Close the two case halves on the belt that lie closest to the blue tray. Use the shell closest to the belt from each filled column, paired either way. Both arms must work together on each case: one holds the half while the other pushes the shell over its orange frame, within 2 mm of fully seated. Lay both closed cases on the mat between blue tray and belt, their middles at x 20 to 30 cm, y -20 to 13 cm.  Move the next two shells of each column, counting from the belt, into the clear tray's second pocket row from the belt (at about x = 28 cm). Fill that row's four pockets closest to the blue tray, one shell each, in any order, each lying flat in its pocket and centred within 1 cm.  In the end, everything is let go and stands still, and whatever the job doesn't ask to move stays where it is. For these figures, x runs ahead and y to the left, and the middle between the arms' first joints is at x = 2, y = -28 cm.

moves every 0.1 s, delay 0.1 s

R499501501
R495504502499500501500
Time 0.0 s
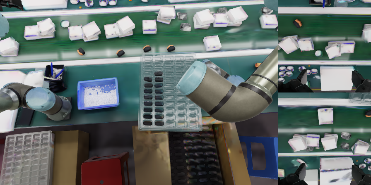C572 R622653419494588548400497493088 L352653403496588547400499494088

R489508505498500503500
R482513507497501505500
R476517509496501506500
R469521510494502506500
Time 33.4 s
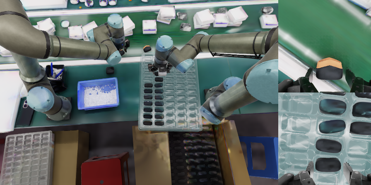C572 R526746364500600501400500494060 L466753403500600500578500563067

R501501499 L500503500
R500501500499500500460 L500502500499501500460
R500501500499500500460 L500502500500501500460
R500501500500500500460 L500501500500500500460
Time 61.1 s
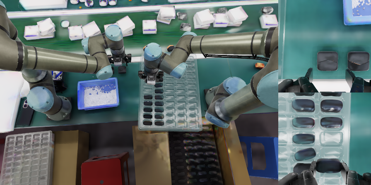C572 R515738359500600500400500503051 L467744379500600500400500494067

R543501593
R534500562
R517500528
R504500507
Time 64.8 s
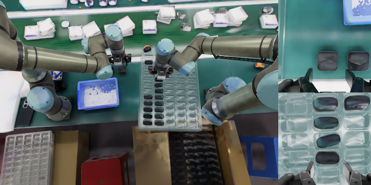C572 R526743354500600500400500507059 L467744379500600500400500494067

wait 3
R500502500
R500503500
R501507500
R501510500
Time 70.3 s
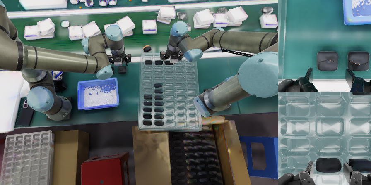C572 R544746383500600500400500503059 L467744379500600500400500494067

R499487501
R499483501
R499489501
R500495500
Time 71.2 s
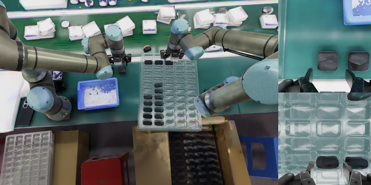C572 R541741380500600500400500501059 L467744379500600500400500494067

R457505421500487500500
R462505413500487500500
R472504420500488500500
R484503444500492500500
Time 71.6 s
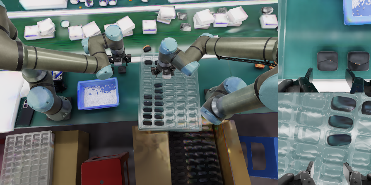C572 R527742351500600500401500485059 L467744379500600500400500494067

R494502473500496499500
R499501493
hold
hold
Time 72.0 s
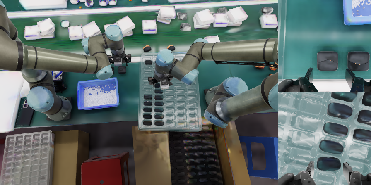C572 R525743344500600500402500481059 L467744379500600500400500494067

hold
R499501501
R498503502
R499507502
R499509501
R501509500
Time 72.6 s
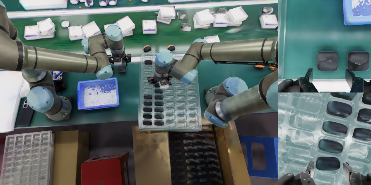C572 R525745345500600500402500481059 L467744379500600500400500494067

R500506500
R501503500
hold
R500501500500501500460
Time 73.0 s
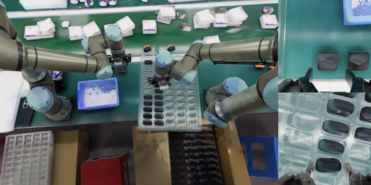C572 R525746345500600500402500481059 L467744379500600500400500494067

R500501500500501500460
R500501500500501500460
R500501500500500500460
R500497500500500500460
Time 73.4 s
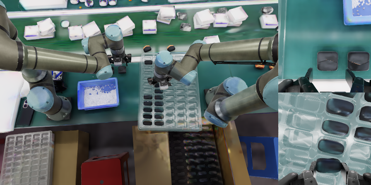C572 R525746345500600500402500482051 L467744379500600500400500494067

R500494500500500500460
R501488500
R500485500
R499483500
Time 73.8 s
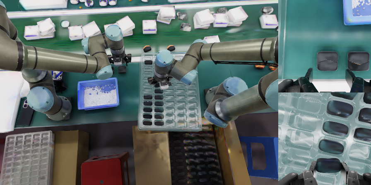C572 R525743345501600500402501482051 L467744379500600500400500494067

R499483501
R499483500
R499489500
R499495500
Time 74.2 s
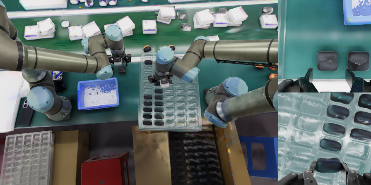C572 R525738345501600500402500482051 L467744379500600500400500494067

hold
hold
R502499506
R510499522500503501490
R522499542500505500490
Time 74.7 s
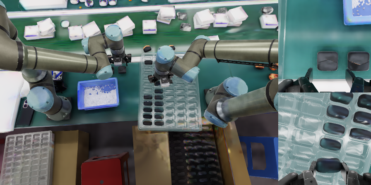C572 R526737347500600500402500482051 L467744379500600500400500494067

R535500557500508500490
R546500564500509500490
R555501564500510500490
R558501557500509500490
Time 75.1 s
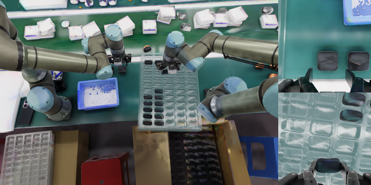C572 R542737369500600500400500493051 L467744379500600500400500494067

R556502546500508500490
R547501533500507500490
R531501520500505500490
R513501508
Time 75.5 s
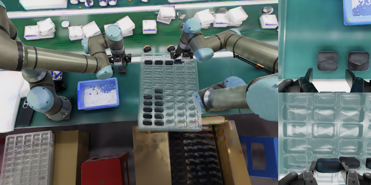C572 R560738383500600500400500502051 L467744379500600500400500494067

R503501501
hold
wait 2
R500505499
R500510498
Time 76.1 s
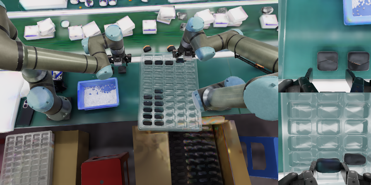C572 R560738383500600500400500503051 L467744379500600500400500494067

R500514499
R500515499
R500514500
R500513500
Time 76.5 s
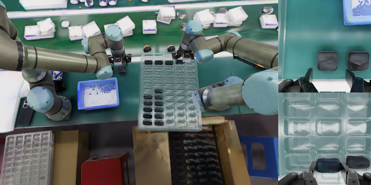C572 R560744383500600500400500503051 L467744379500600500400500494067

R500508500
R500505500
R500502500500499500514
R500502500500499500509
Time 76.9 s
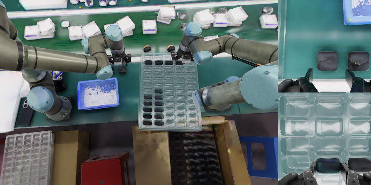C572 R560746383500600500400500503051 L467744379500600500400500494067

R500499500500500500509
R500498500
R500491500
R500486500
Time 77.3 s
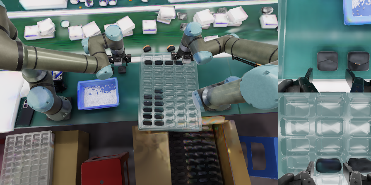C572 R560745383500600500400500503059 L467744379500600500400500494067

R500482501
R500483501
R500483501
R500483501
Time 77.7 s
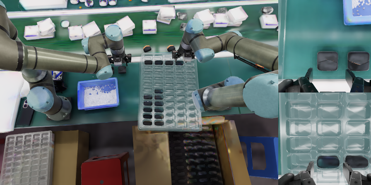C572 R560739383500600500400500503059 L467744379500600500400500494067

R500483501
R500484501
R500490501
R500496501
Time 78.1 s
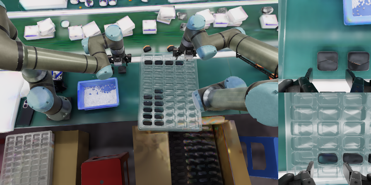C572 R560734383500600500400500503059 L467744379500600500400500494067

hold
hold
hold
hold
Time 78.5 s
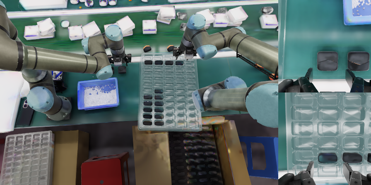C572 R560733383500600500400500503059 L467744379500600500400500494067

hold
hold
hold
hold
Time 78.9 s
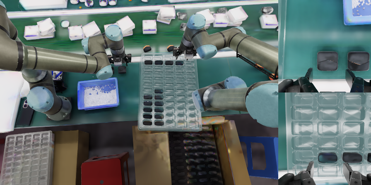C572 R560733383500600500400500503059 L467744379500600500400500494067

hold
hold
hold
hold
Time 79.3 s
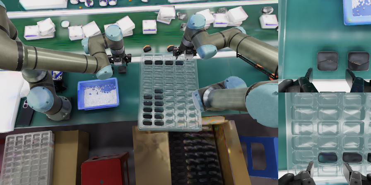C572 R560733383500600500400500503059 L467744379500600500400500494067

done
